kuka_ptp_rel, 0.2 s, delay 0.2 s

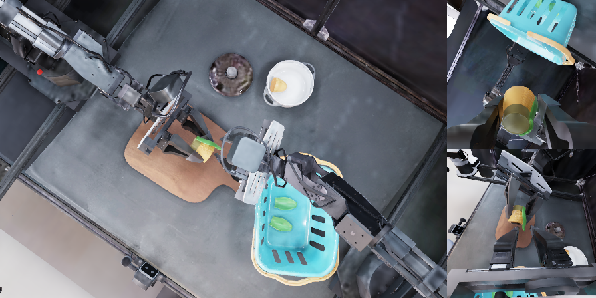R joints -12 -5 26 49 23 -63, 28 14 222, -15 80 -58, 97 22 5, 23. L joints 3 -11 56 5 -35 -34, 7 44 219, -1 -98 -17, 87 8 -49, 39. Camera -18 -21 912, 7 5 -100, 57 -82 0

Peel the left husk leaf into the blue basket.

R: PTP_REL {A1 -0.02, A2 0.06, A3 -0.01, A4 0.03, A5 0.01, A6 -0.05}
R: GRIP(23.6)
L: GRIP(29.5)
